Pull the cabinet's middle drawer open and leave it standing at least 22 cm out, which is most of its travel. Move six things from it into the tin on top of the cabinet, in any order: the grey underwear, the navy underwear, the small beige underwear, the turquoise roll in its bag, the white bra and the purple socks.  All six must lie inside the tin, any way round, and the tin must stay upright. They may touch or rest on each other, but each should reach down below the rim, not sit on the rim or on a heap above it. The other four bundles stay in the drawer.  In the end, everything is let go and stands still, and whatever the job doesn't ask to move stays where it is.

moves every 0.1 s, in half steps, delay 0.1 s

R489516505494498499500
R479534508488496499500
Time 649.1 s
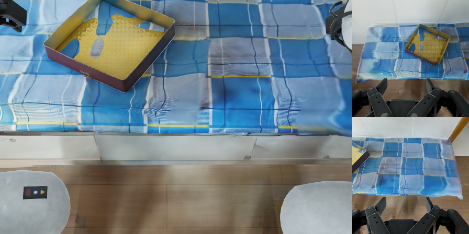C556 R584629388502589546600497501089e571579238 L417628391501588548600500498089e437580240

R464556515480492500500
R452572521474490499500
R447576525472490499500
R445576529470488499500
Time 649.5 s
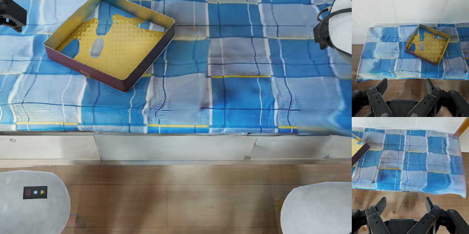C556 R580638388502593538600496505089e573574243 L417628391501588548600500498089e437580240

R445572533472488499500
R442572535472488497500
R455552532480492498500
R453554530480490496500
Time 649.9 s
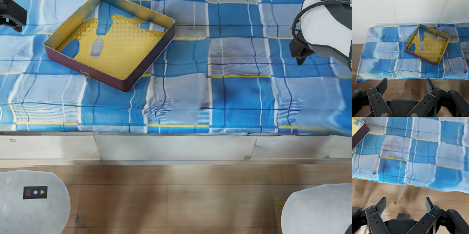C556 R573650390501597523599496513089e575565256 L417628391501588548600500498089e437580240

R449556525480488496500
R443564525480486496500
R452550521484490496500
R450554519486488495500
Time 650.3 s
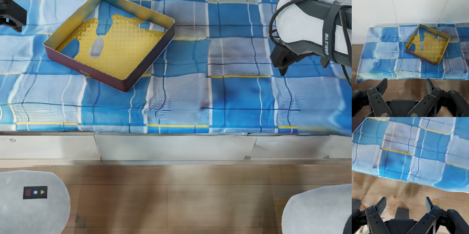C556 R566659391503599513598494520089e575558268 L417628391501588548600500498089e437580240

R446558517487486493500
R440566514485484492500
R450552513489488493500
R451554511489486491500
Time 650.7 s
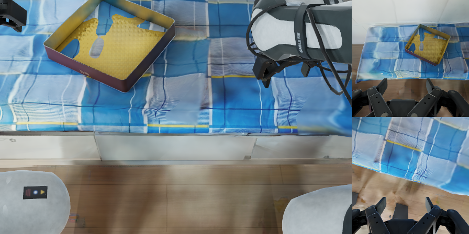C556 R559669391507600505596492528089e573554279 L417628391501588548600500498089e437580240

R449558509491482489500
R443564504491478485500
R455550506493482487500
R454552501495480485500
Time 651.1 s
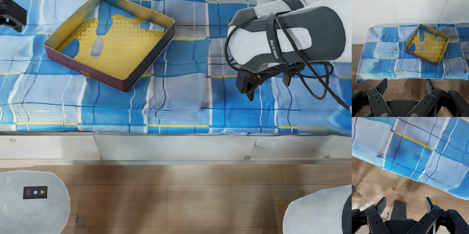C556 R552678390512599500592489538089e570552289 L417628391501588548600500498089e437580240

R452556499498478484500
R448560497498476482500
R441564488500472480500
R437566484500468480500
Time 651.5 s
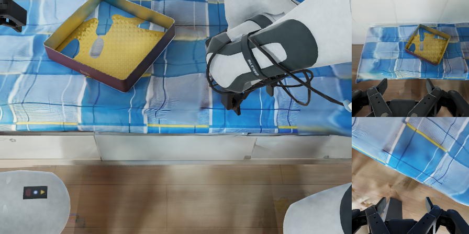C556 R545687387520598498585483549089e567552298 L417628391501588548600500498089e437580240

R443556486502472482500
R443558482504472482500
R443558482504470480500
R449550485504472484500
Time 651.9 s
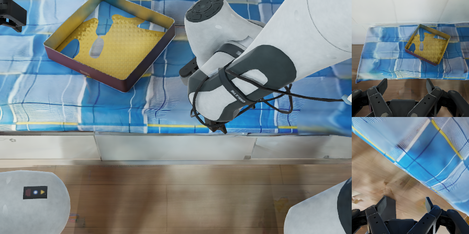C556 R538696383531595502574475563089e562552307 L417628391501588548600500498089e437580240

R443554484506472484500
R439558484506470484500
R443554486507472487500
R439562486507472487500
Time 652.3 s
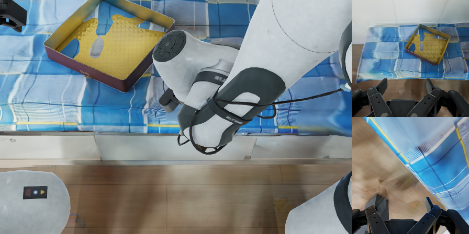C556 R531704379539592510560467573089e558554315 L417628391501588548600500498089e437580240

R437566490509470487500
R442562492511472489500
R440568496513472491500
R440570500517470494500
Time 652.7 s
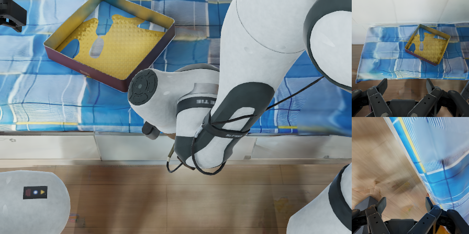C556 R523713376543588520545460580089e551558325 L417628391501588548600500498089e437580240

R447562505515474493500
R447568509519472496500
R448572517522470498500
R458560520522476498500
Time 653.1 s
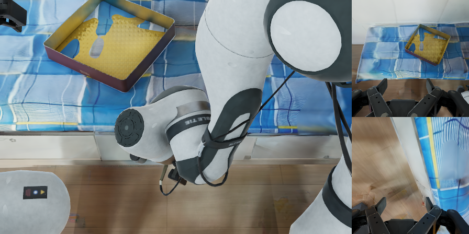C556 R514725374538585536529452583089e543565334 L417628391501588548600500498089e437580240

R457564524526474501500
R452568533530472503500
R463552530524478504500
R461558530525476507500
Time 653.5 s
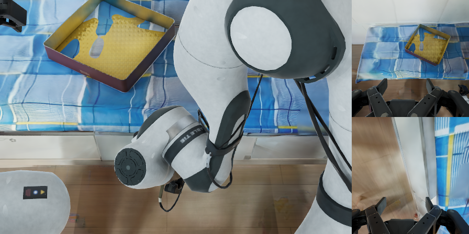C556 R509733376532581548519444581089e535571340 L417628391501588548600500498089e437580240

R456562536529472509500
R465546533525478507500
R459556530527476509500
R452562533531472509500
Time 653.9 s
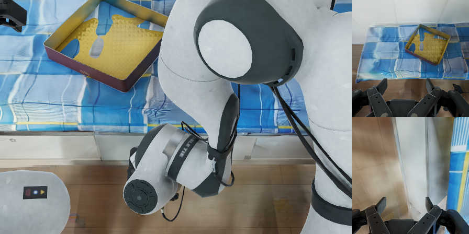C556 R504742378522576561510436576089e527580344 L417628391501588548600500498089e437580240

R459550528525478509500
R460556536525478509500
R457558550527476509500
R463546553523480508500
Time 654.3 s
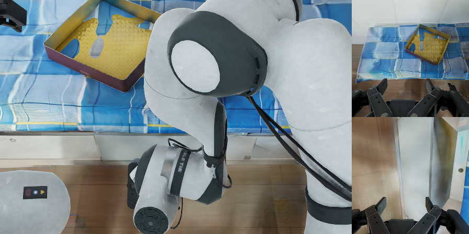C556 R499750382511569571503428569089e520589347 L417628391501588548600500498089e437580240

R471540568519484508500
R476530582516488506500
R482518583514492505500
R487508591512496503500
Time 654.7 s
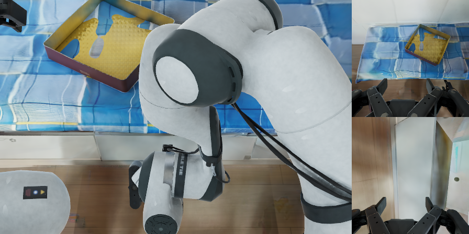C556 R496756390502563577500423563089e516597349 L417628391501588548600500498089e437580240

R489504593510498503500
R492502580506498503500
R495506574
R498512566502498500500
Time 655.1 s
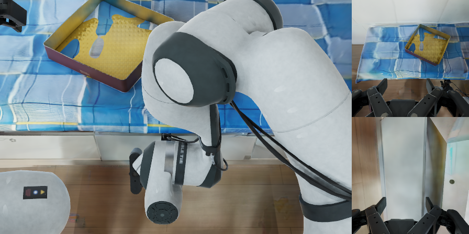C556 R495757403501559581500419559089e516601352 L417628391501588548600500498089e437580240

R496514560
R495512546
R495520530
R496524518
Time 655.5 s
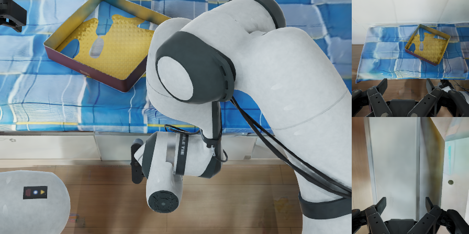C556 R495758410501558582501418558089e518603355 L417628391501588548600500498089e437580240

R497528512
R497526510
R497524510
R497522510
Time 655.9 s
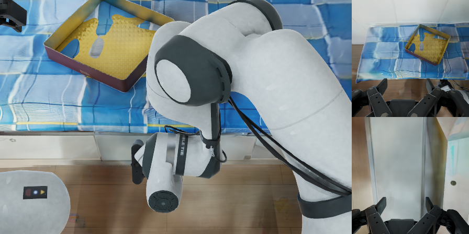C556 R495761411501558581501419558089e517606356 L417628391501588548600500498089e437580240

R497520512
R497520512
R497516510
R497514506
